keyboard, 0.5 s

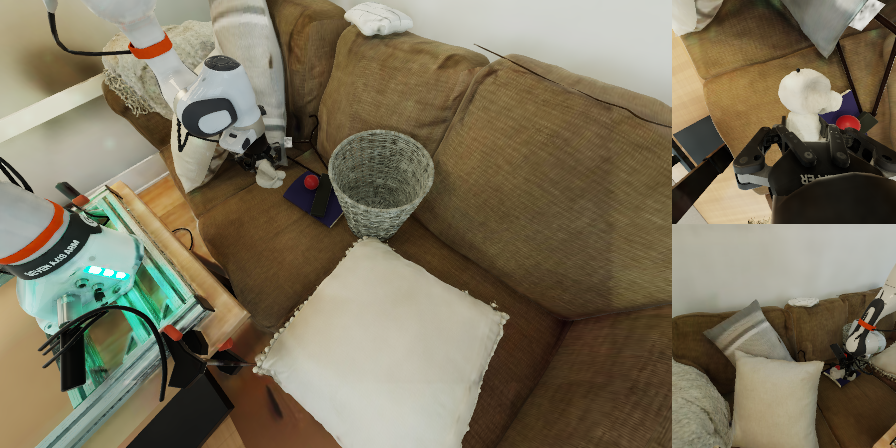R -298 580 547, -11 99 5, 93 8 37, 57. Camera 719, -9 87 49, 99 10 0

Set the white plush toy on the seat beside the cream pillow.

> a64 f32 k2 q6 x41
